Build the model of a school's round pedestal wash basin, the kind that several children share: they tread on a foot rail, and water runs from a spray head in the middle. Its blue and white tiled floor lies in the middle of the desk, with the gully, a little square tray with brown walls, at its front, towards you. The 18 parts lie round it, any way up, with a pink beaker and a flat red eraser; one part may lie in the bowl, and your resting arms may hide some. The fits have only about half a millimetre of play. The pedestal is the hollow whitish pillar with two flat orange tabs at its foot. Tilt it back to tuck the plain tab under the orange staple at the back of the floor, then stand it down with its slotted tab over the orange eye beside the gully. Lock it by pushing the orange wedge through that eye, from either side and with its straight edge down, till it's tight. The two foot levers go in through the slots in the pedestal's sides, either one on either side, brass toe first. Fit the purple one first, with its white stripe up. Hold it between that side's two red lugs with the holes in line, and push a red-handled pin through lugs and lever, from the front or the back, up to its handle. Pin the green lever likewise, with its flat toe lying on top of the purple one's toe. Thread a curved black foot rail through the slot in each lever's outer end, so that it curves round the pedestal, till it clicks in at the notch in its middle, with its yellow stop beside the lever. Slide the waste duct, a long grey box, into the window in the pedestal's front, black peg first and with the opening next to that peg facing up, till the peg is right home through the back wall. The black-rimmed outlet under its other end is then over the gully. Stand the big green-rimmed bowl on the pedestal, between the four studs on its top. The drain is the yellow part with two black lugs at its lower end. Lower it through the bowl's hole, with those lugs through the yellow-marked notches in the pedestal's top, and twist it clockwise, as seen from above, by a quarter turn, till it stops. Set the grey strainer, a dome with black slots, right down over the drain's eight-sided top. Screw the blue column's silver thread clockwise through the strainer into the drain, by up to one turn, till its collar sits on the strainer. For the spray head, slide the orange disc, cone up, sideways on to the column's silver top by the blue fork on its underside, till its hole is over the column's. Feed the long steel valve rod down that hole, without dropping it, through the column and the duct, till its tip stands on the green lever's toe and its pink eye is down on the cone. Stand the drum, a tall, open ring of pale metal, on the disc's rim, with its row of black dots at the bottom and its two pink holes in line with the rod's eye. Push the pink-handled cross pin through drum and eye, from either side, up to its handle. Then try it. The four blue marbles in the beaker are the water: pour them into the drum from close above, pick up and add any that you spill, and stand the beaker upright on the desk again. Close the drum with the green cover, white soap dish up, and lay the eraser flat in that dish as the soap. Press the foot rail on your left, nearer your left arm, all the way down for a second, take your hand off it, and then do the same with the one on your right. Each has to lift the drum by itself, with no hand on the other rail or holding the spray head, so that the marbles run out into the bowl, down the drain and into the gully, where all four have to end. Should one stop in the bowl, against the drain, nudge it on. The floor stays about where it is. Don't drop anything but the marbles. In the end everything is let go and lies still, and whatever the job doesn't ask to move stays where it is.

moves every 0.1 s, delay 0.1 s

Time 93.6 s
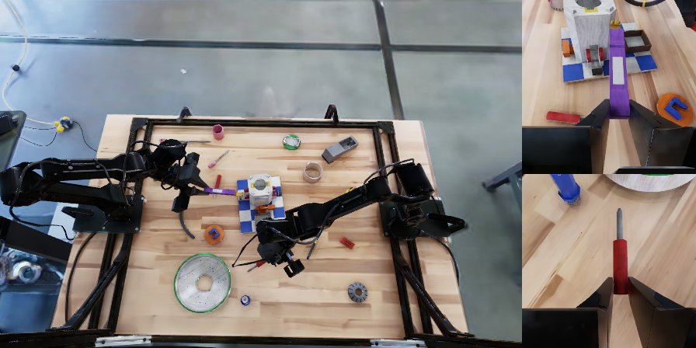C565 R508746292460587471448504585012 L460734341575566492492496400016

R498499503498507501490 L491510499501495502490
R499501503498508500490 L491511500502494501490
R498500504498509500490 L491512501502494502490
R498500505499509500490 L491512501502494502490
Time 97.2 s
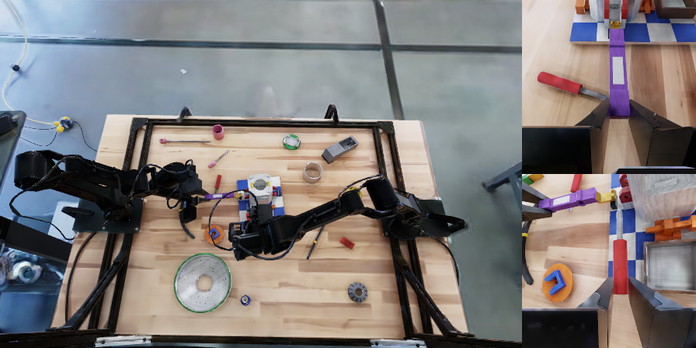C565 R494744317462581545593536513012 L459750342571570508511501401016

R499505504500501500490
R499504504
R500504504500501500490
R500505504
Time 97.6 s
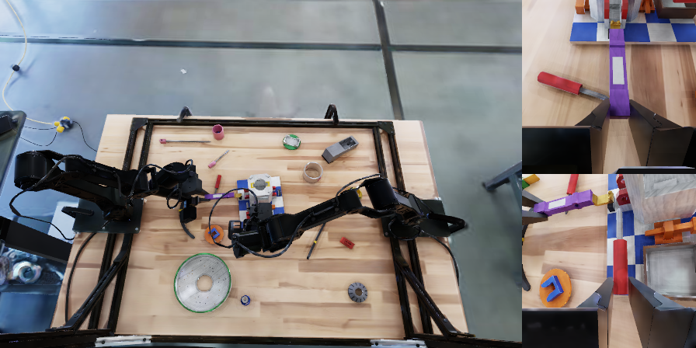C565 R494745319463581545593536512012 L459750342571570508511501401016

R500504503
R500504504
R501505503
R500504503
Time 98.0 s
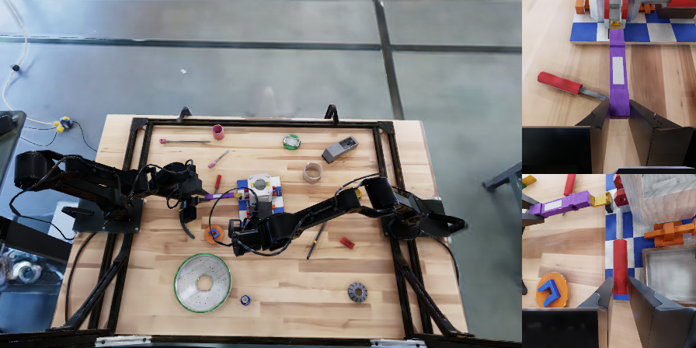C565 R494747320463581545593536511012 L459750342571570508511501401016

R500503502
R500503502
R500503503
R500505503
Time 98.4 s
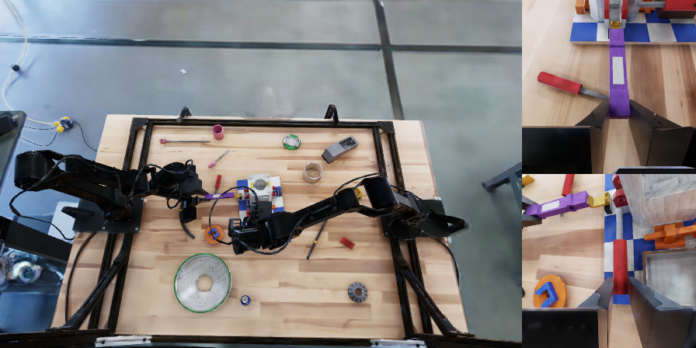C565 R493748321463581545593536511012 L459750342571570508511501401016

R500504503
R500503501
hold
hold
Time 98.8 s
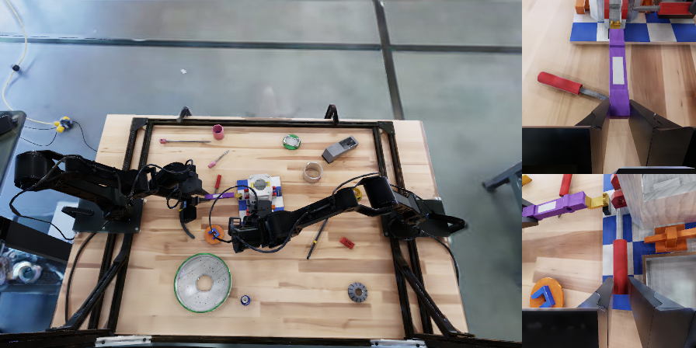C565 R493749322463581545593536511012 L459750342571570508511501401016

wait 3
L501500500501500500490
L503498500
L504499500
L506499501
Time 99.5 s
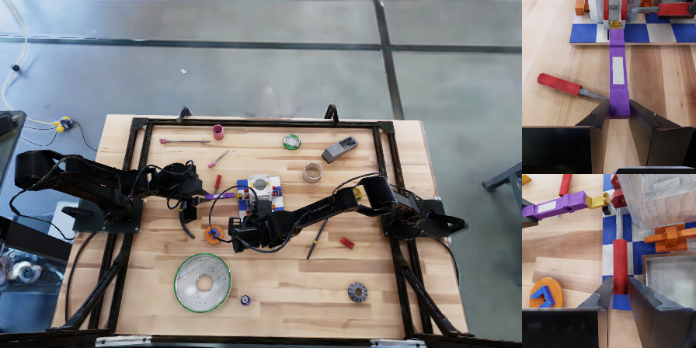C565 R493749322463581545593536511012 L460750342571570509511502401016

L506499502
L506499501
L506500500
L506500501
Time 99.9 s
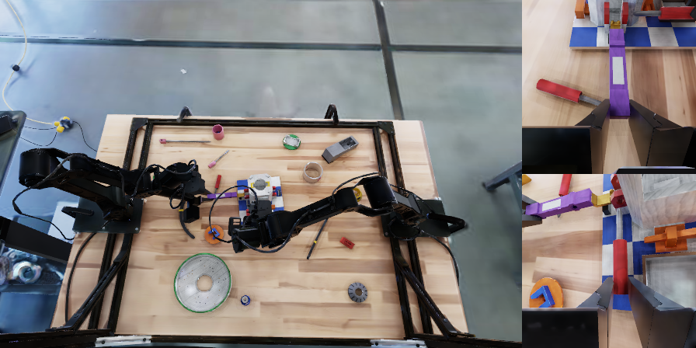C565 R493749322463581545593536511012 L462750342571570509511502401016

L506499501
L505500501
L505500500
L506499501
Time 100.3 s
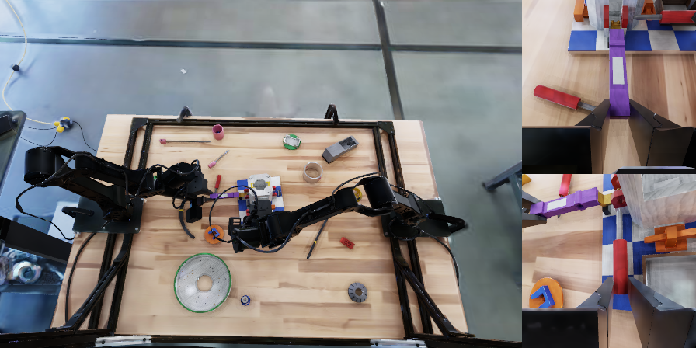C565 R493749322463581545593536511012 L464751343571570509511502401016

L506499500
L506499501
L506499501
L506499501
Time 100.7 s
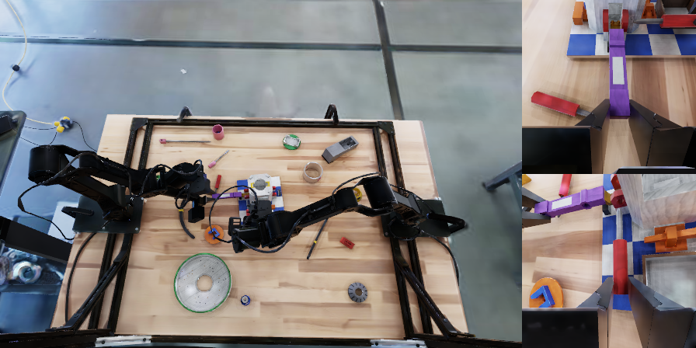C565 R493749322463581545593536511012 L466750343571570509511502401016

L505499501
L505499501
L505500500
L506500500
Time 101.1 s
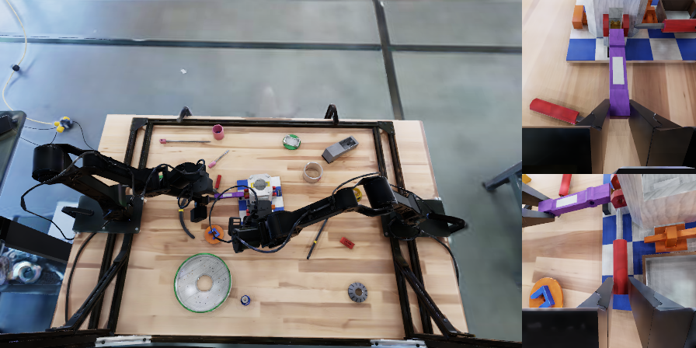C565 R493749322463581545593536511012 L468750343571570509511502401016

L506500501
L506499501
L505500501
L505500500
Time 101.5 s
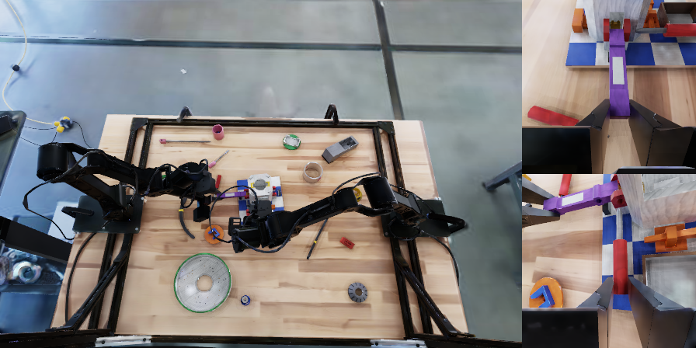C565 R493749322463581545593536511012 L470751344571570509511502401016

L506499501
L505499501
L505500501
L506500501
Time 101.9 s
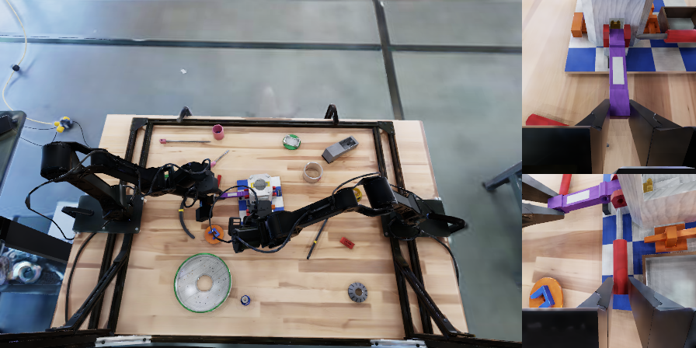C565 R493749322463581545593536511012 L472750344571570509511502401016

L506500500
L505499501
L505500501
L505500501
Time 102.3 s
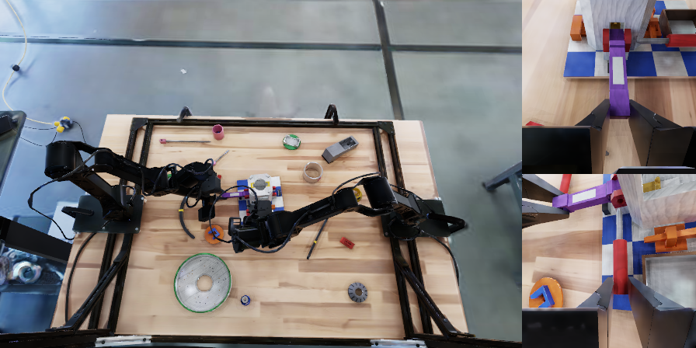C565 R493749322463581545593536511012 L474750344571570509511502401016

L506499501
L506499500
L504500500
hold
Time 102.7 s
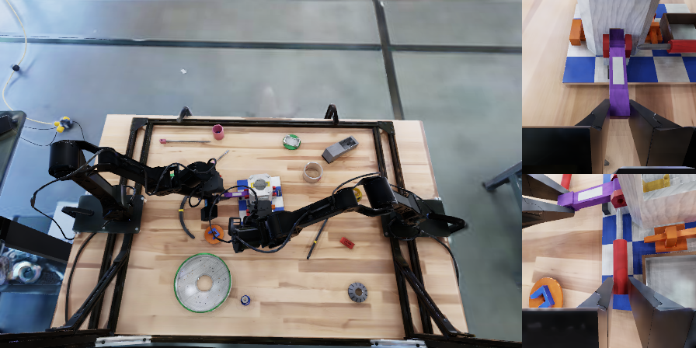C565 R493749322463581545593536511012 L476750344571570509511502401016

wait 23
L499500500
hold
hold
hold
hold
hold
hold
hold
hold
hold
hold
hold
R500500501500500502490
R501500503500500504490
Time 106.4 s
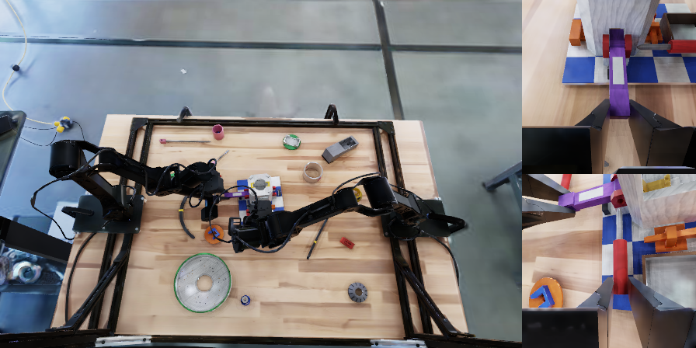C565 R493749322463581545592536511012 L476750344571570509511502401016

R500501505
R500500505
R499499505
R500500504
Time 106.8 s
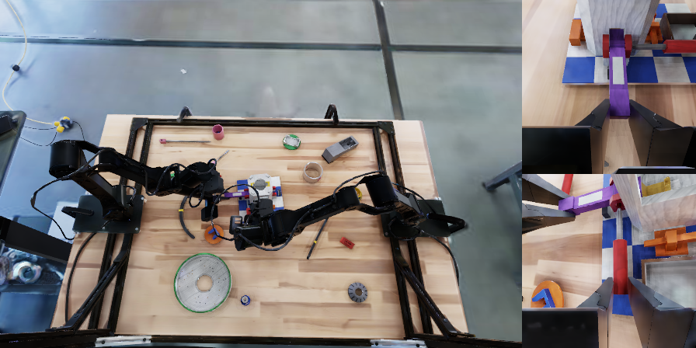C565 R493749323460580545591539511012 L476750344571570509511502401016

R499499504
R499500505
R499499505
R499499504
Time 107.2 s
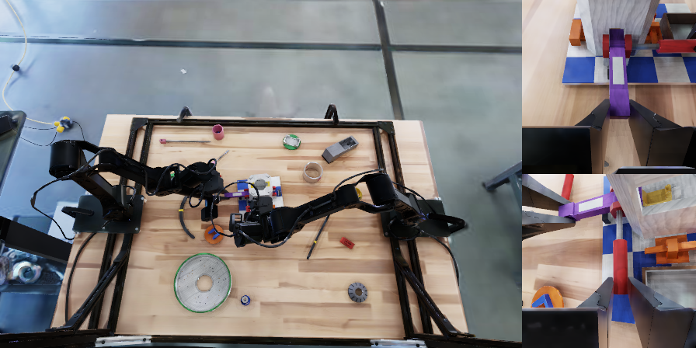C565 R493749325460580545591539512012 L476750344571570509511502401016

R499500505
R499500506
R499500506
R499499504
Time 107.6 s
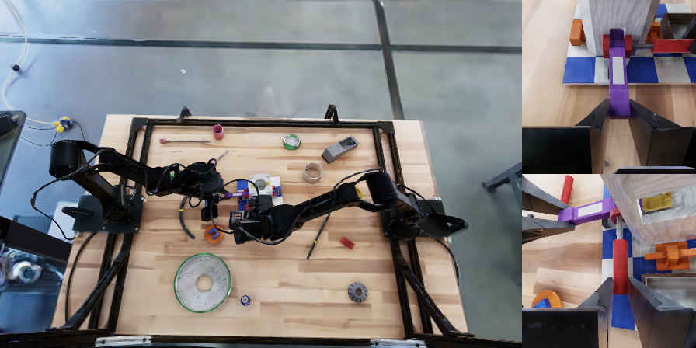C565 R493749326460580545591539512012 L476750344571570510511502401016

R499500505
R499500506
R500500500
R500500500
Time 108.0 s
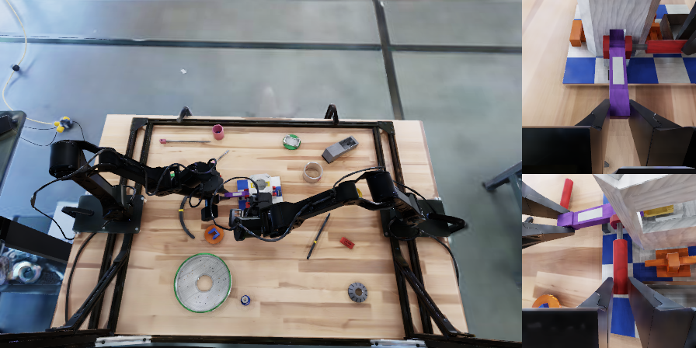C565 R493749328461580545592539511012 L476750344571569510511502401016

hold
hold
hold
hold
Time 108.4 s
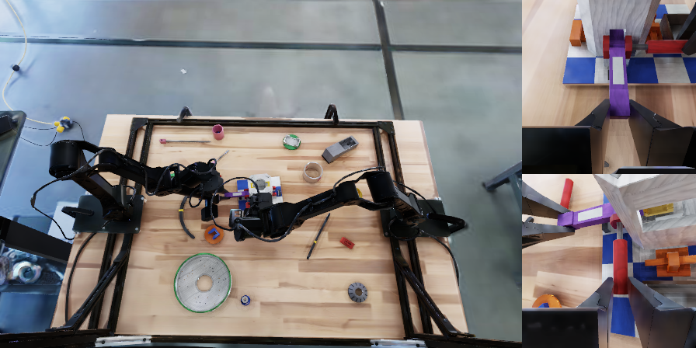C565 R493749328460580545591539511012 L476750344571569510511502401016

hold
hold
R499499501499500501490
R501500501
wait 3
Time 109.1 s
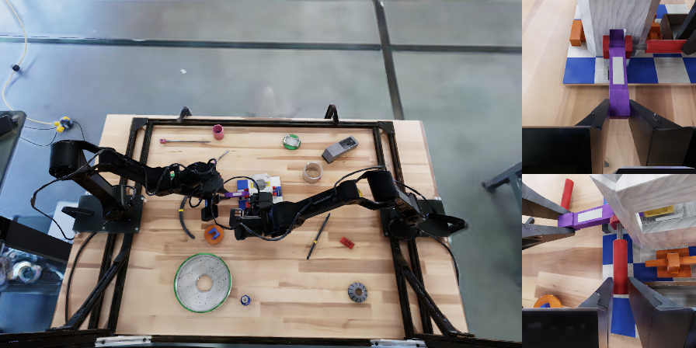C565 R493749328459580544591540511012 L476750344571569510511502401016

R500501500
R499501501
R500501500
R499500500
R499500500
hold
R499498500
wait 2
R500499500
R500499500
hold
R500500503
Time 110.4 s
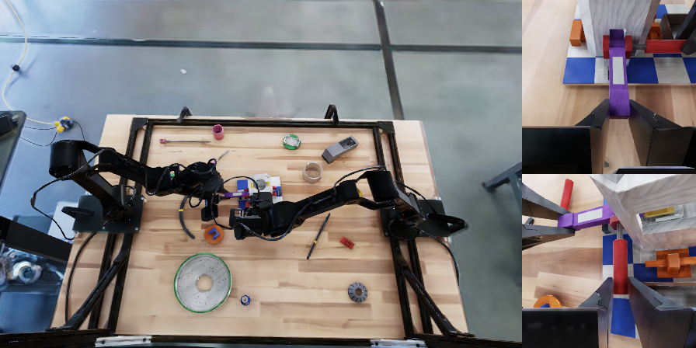C565 R493749328460580544591540511012 L476750344571569510511502401016

R500500504
R499500505
R500500504
R499499504
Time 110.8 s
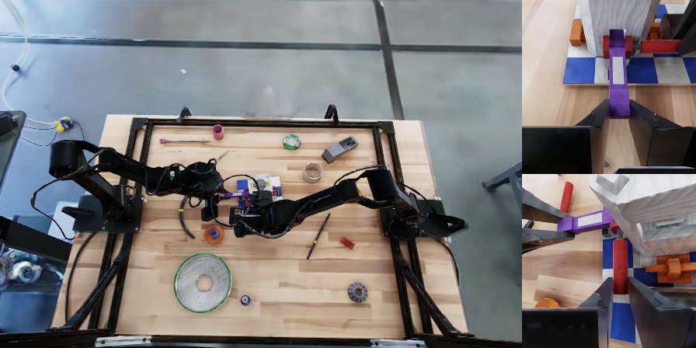C565 R493749330460580544591540511012 L476750344571569510511502401016

R500500504
R500500505
R500500503
R500500504
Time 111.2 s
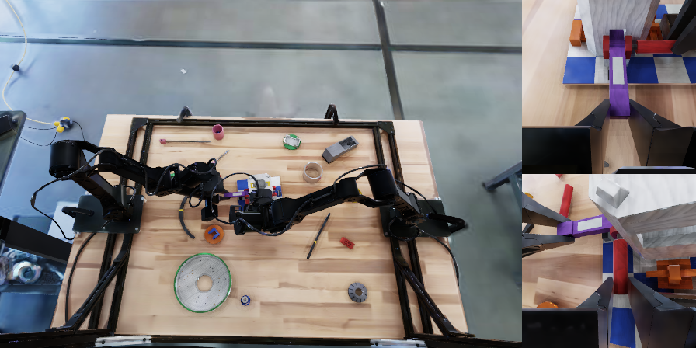C565 R493749331459580544591540511012 L476750344571569510511502401016

R500500506
R499500507
R499499505
hold
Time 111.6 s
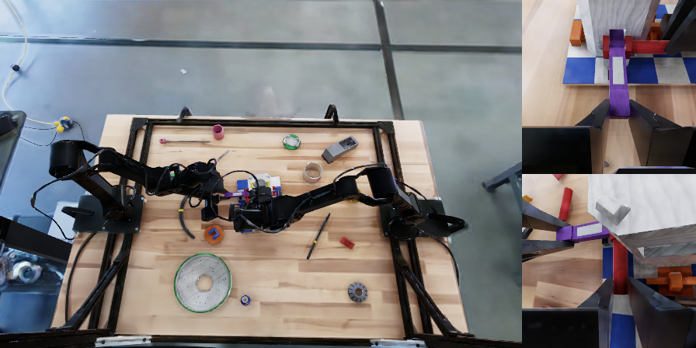C565 R492749332460580544591540511012 L476750344571569510511502401016

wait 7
R500499502500500500514 L501500499500500500514
R500500501501500500509 L500500500500500500509
R500500501501501500507 L500500500500500500507
hold
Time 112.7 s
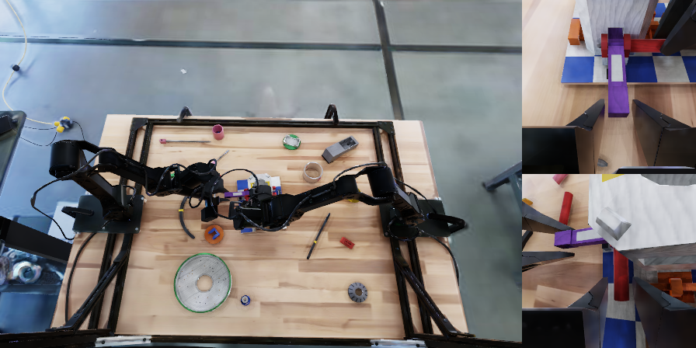C565 R492749333460580545591540511021 L476751344571570510511502401025

hold
hold
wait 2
R502496498 L497497500
R504492496 L493493499
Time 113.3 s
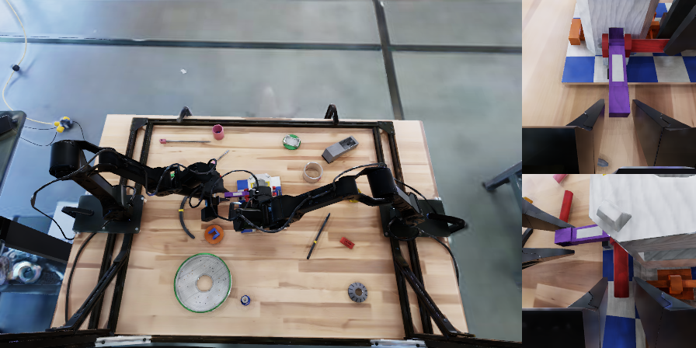C565 R492749333460580545591540511021 L476750344571569509511502401025

R511486494501497500500 L485487498500500501500
R517482494502494499500 L478481498
R518486498502492498500 L479488502500499504500
R515491500502492499500 L484496504499499506500
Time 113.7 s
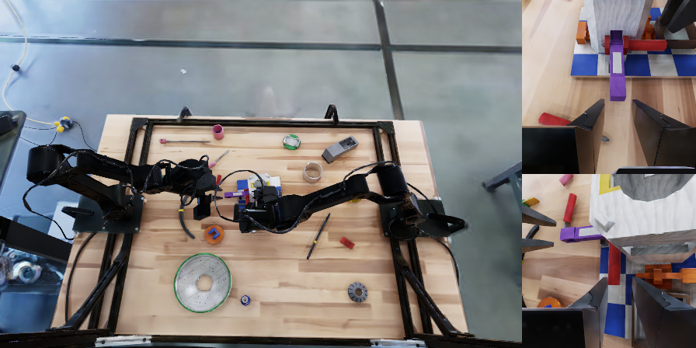C565 R498743330458580543591538518021 L468745344569571510512502401025

R514495502503492499500 L488498506499500506500
R513494502503491499500 L488497506499500506500
R509495502502494499500 L493498504500500504500
R509496500502495499500 L493500504500500504500
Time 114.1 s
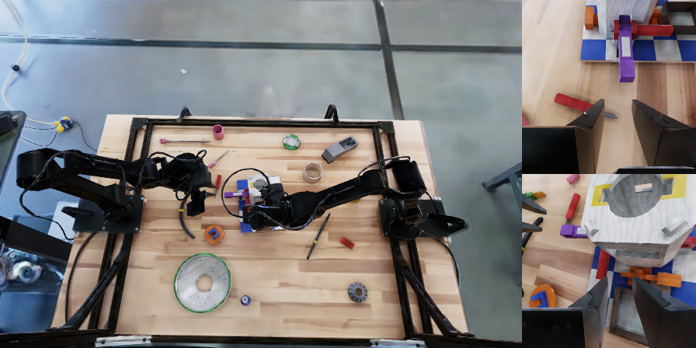C565 R502740331454579541589536529021 L464744346563577509512502401025

R511495501502494499500 L490500505499500505500
R513493502502493499500 L487500508499499507500
R514493502502492499500 L488500507499499507500
R512494501502493499500 L489500507499499506500
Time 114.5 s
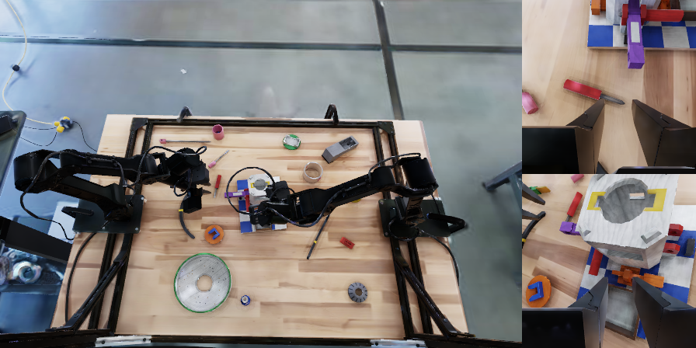C565 R507738331452578539586535537021 L459744349556582509513502401025

R512495501502493499500 L488500507499500507500
R512493501502493499500 L489499507499500507500
R514493501503492499500 L487500507499499507500
R513493501503492499500 L487501507498499507500
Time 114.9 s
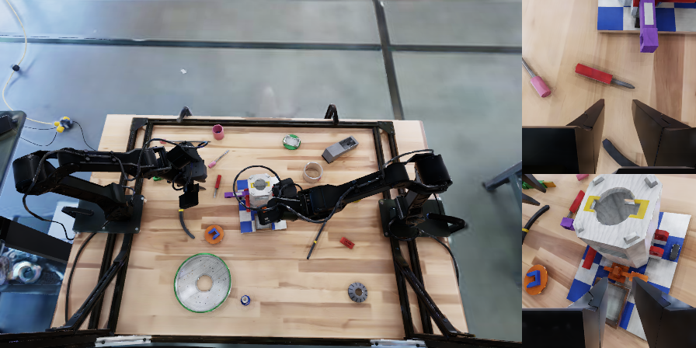C565 R512735332449578536582532547021 L455744352548587508514502401025

R513494502502493499500 L487501508498499507500
R512492501502493499500 L488500508499500507500
R513493501502492499500 L488500507499499508500
R513493501502492499500 L488500507499499508500
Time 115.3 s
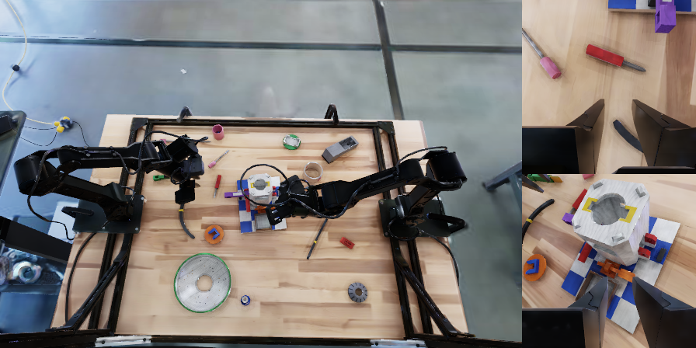C565 R517732332446578533577529556021 L450745354539592507514501401025

R513493501502492499500 L487500507499500507500
R513494501503493500500 L487500508499500507500
R513494501503493499500 L488501507499500507500
R514494502502493499500 L490500507499499506500
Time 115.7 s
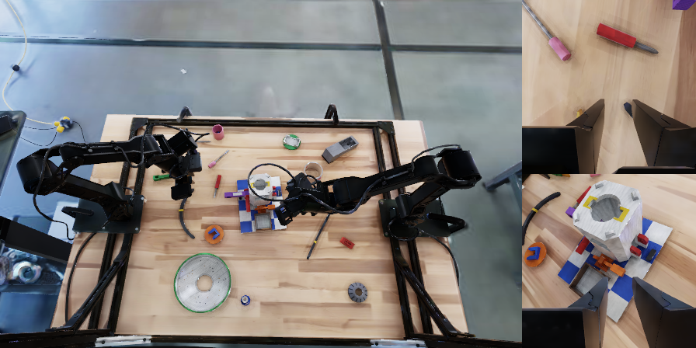C565 R522730332444577530571527565021 L445745357530595506515501401025

R514493502502492499500 L490500506499499506500
R514494501503492499500 L490500506499499506500
R512494500503493499500 L490500506499500506500
R512494502502493499500 L491500505499500505500
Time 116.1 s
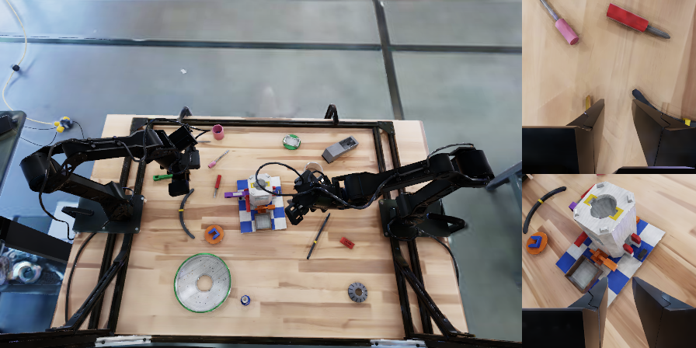C565 R527727333442577526565524573021 L441745360522597505515501401025

R513494502502492499500 L492500505499500505500
R514494502503491499500 L492501505499500505500
R514493501503491499500 L492500505499500505500
R511495501502494499500 L493500504500499504500
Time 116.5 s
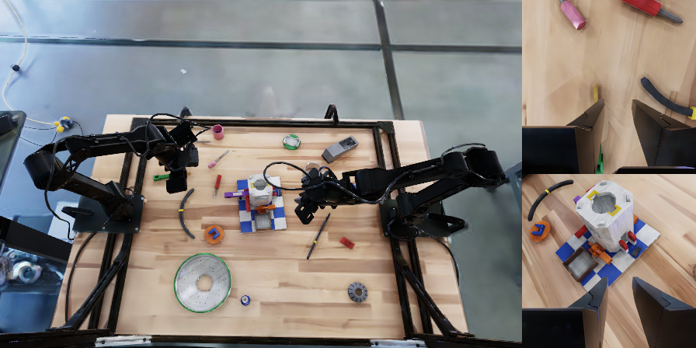C565 R532724333440577522556521580021 L437745362515599503515501401025

R511496501502494499500 L494500503500499503500
R513495502502493499500 L495500504500500503500
R514494502503491498500 L494500504499500503500
R513494502503491498500 L494499504499500503500
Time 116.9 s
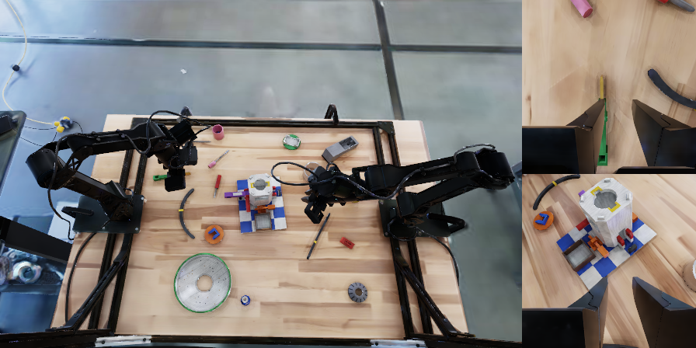C565 R537722334440578518548518586021 L435745363511599503516501401025

R510495502502494499500 L496499504500500503500
R510495501502494500500 L497500503500500503500
R512495502503492499500 L496500502
R514494502503491499500 L495500502499500503500
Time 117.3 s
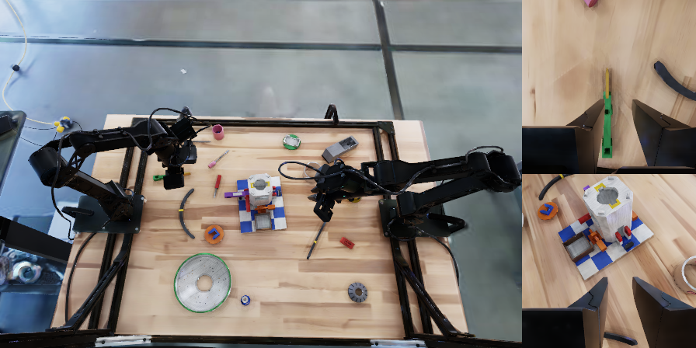C565 R541720335439578515540514591021 L433745364507600502516501401025

R514494502503491499500 L495500503500500503500
R511496501502494499500 L497500502
R510496501502494499500 L497500502500500502500
R512495502502493499500 L497500503
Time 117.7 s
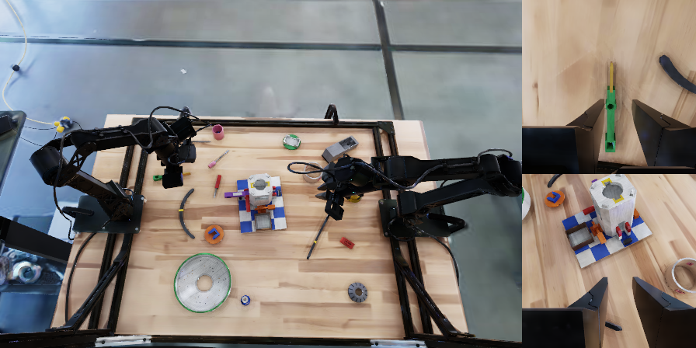C565 R546717335439578511531511594021 L432745365504600502516502401025

R514494502502492498500 L496500503499500502500
R513494501502492498500 L496500502499499502500
R508496500502495499500 L498499502
R507496500502495500500 L500500501
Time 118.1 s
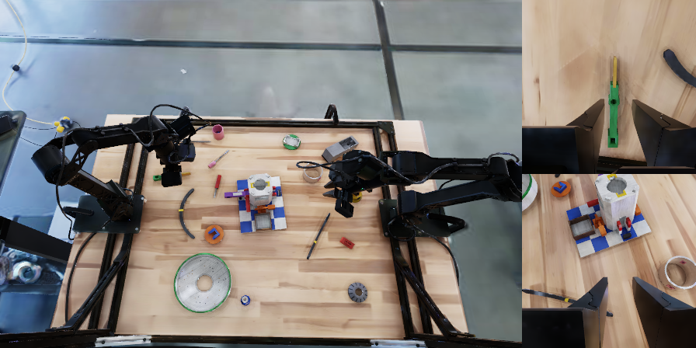C565 R550715335440579507521508598021 L430745366501600501516501401025

R508496501501495500500
R509495502501495499500
R508495500501495500500
R507497500501496500500
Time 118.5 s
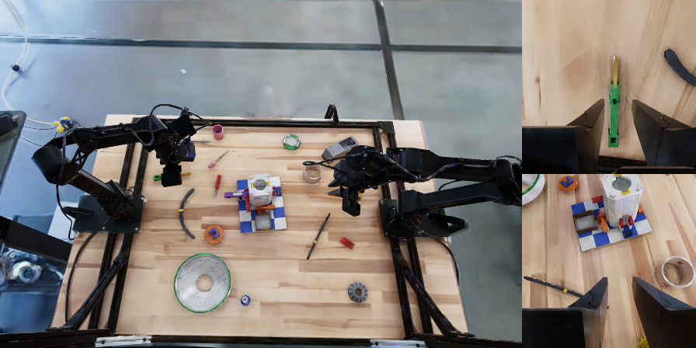C565 R553714336440580504515506599021 L430745366501600501517501401025

R506497500501497500500
R506496500501497499500
R506496500501497499500
R505497500501497500500
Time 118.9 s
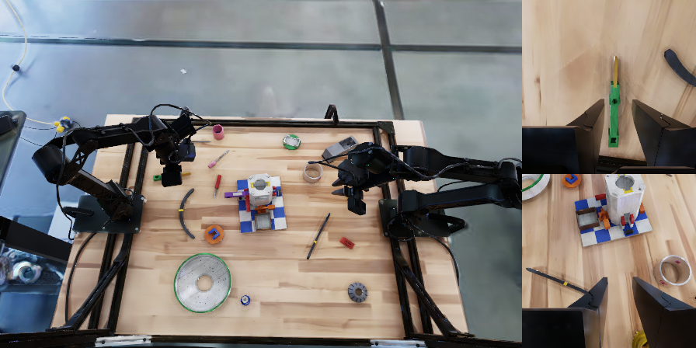C565 R556712336440580502510505599021 L430745366501600501517501401025

R505498500501497500500
R503498501
R503498500501498500500
R504498500501498500500
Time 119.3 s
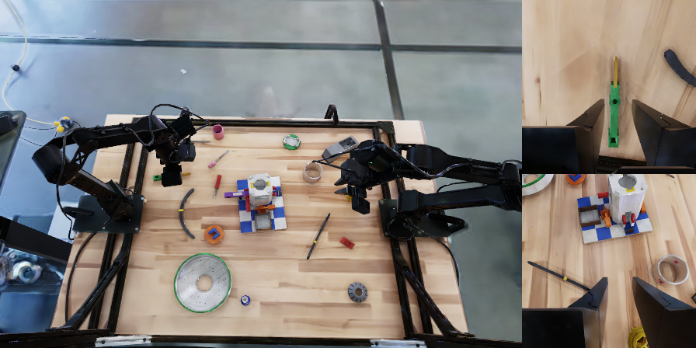C565 R557711336440580502508504600021 L430745366501600501517501401025

R504498500501497500500
R504498500500497500500
R504497500
R504496500500498500500
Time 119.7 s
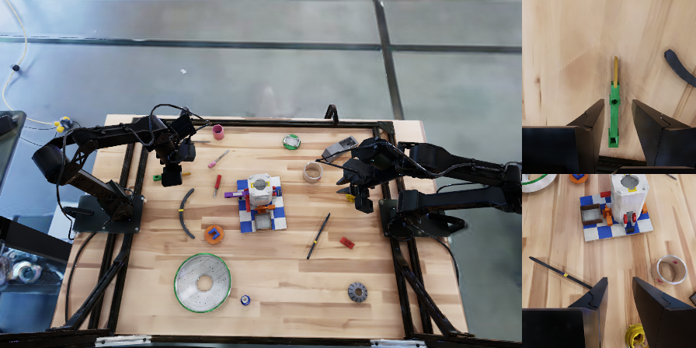C565 R559711336440580500504503600021 L430745366501600501517501401025

R504497500501498500500
R504497500501497500500
R504497500
R503498500
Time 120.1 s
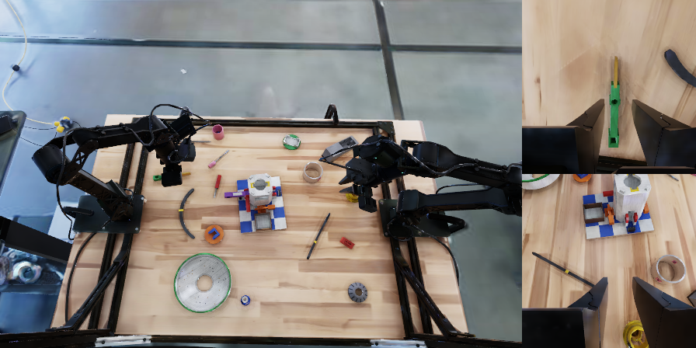C565 R560709336440580499501502600021 L430745366501600501517501401025

hold
hold
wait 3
L499503500
L500505500
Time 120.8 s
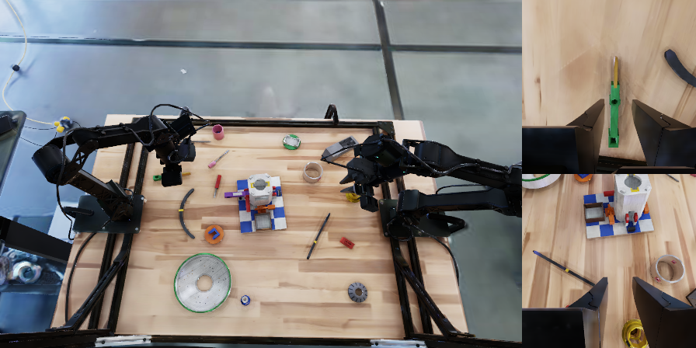C565 R561709336440580499501502600021 L430745366502600502517501401025

L500510499
L500513499
L499514499
L500512500
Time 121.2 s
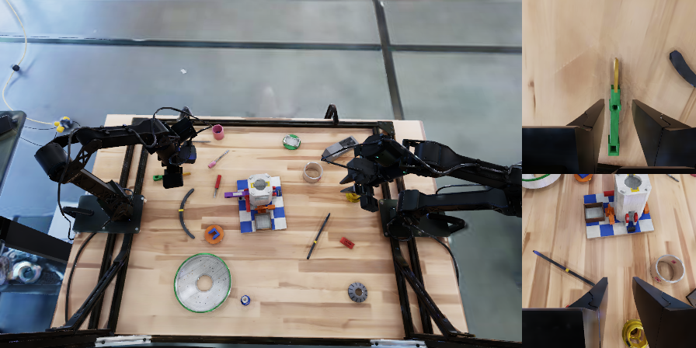C565 R561709336440580499501502600021 L431750366502600501517501401025

L500511500
L500509500
L500506500
L500505500
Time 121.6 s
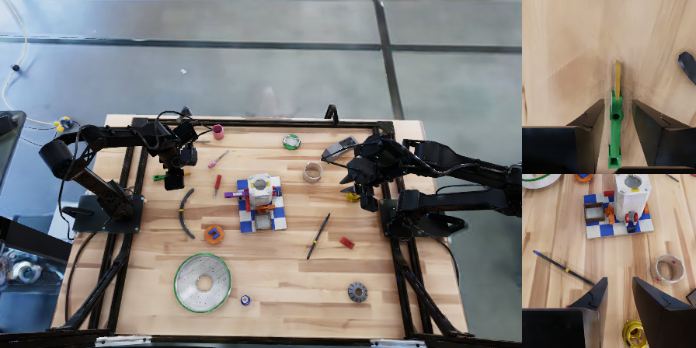C565 R561709336440580499501502600021 L431753366502600501517501401025

L499506499
L499505499
L500504500
L499505500
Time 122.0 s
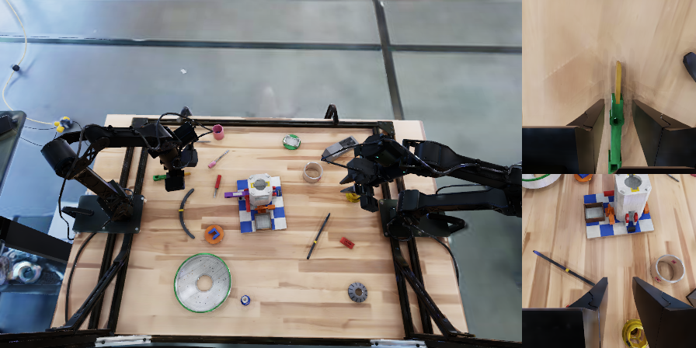C565 R561709336440580499501502600021 L431755366502600501517501401025

L499504500
L500503500
L500504500
L500503499501500500476
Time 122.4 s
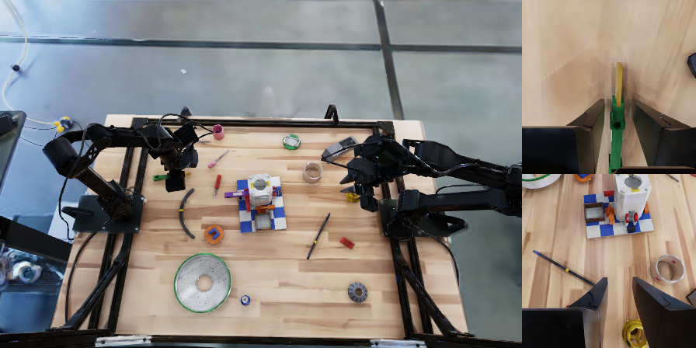C565 R561709336440580499501502600021 L431757366502600501517501401025

L499502499501500500476
L500500499500500500487
L499500500499500500491
L500500500500500500491
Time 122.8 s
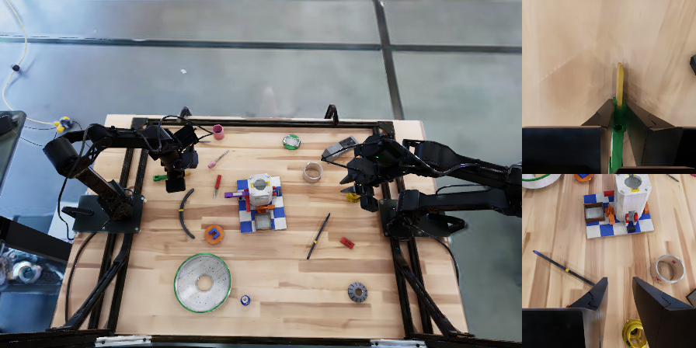C565 R561709336440580499501502600021 L430757366501600502517502401010

L500500500500500500491
hold
hold
hold
